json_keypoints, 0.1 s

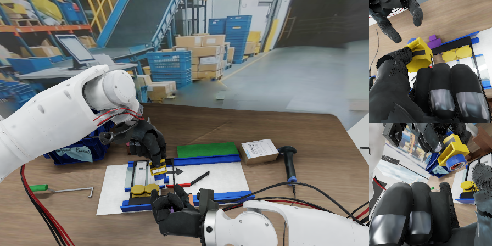R 336 34 183, 91 25 -32, 26 -96 -1, 42, tips -22 -115 193, -17 -173 193, -19 -128 102, 4 -122 105, 16 -120 95. L 404 59 199, -72 -45 -53, 55 10 -83, 28, tips -18 114 194, -20 158 197, -21 118 118, -1 113 120, 10 115 110. Camera 85 -14 684, 70 -1 -71, -2 -100 -1
{"right": {"points": [226.3, 4.0, 221.8, 327.8, 64.0, 183.6, 344.1, 4.2, 183.1], "thumb": [-22.4, -114.7, 192.9], "index": [-17.0, -173.5, 193.5], "middle": [-18.9, -127.7, 102.2], "ring": [4.0, -121.9, 105.0], "little": [16.2, -120.2, 94.8]}, "left": {"points": [490.0, 113.3, 262.8, 416.8, 62.0, 179.3, 390.7, 57.0, 218.7], "thumb": [-18.2, 114.1, 193.8], "index": [-20.3, 158.1, 196.9], "middle": [-20.6, 118.2, 118.5], "ring": [-1.3, 113.5, 120.1], "little": [9.9, 114.8, 110.2]}}

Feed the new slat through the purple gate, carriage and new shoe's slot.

{"right": {"points": [241.6, -1.7, 243.6, 343.7, 52.8, 198.1, 353.3, -10.6, 189.8], "thumb": [-22.3, -114.8, 192.9], "index": [-17.0, -173.4, 193.5], "ring": [4.0, -121.8, 105.0]}, "left": {"points": [488.6, 114.3, 262.8, 412.4, 62.4, 183.8, 392.3, 58.7, 214.0], "thumb": [-18.5, 113.8, 193.9], "index": [-20.6, 158.6, 197.1], "middle": [-20.7, 118.3, 118.4], "ring": [-1.4, 113.5, 119.9]}}
